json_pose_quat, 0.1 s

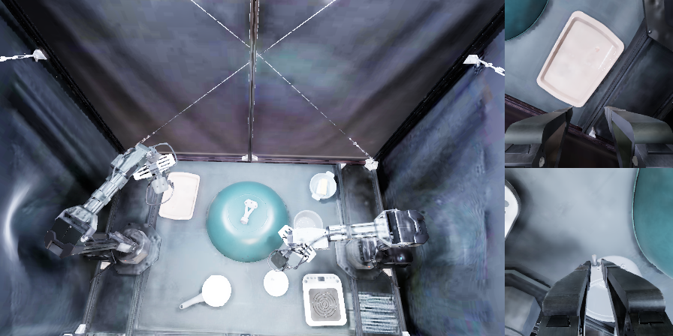R 10 -194 93, 5 -14 -99, 72 69 -6, 9. L 244 350 207, 2 0 -100, -48 88 -1, 35. Camera -213 4 1236, 44 -1 -90, 2 -100 2
{"right": {"position": [0.010, -0.194, 0.093], "rotation": [0.051, 0.389, 0.919, -0.052], "gripper": 0.009}, "left": {"position": [0.244, 0.350, 0.207], "rotation": [0.010, -0.246, 0.969, -0.003], "gripper": 0.035}}

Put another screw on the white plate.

{"right": {"position": [-0.054, -0.151, 0.084], "rotation": [0.024, 0.533, 0.845, -0.030], "gripper": 0.004}, "left": {"gripper": 0.036}}
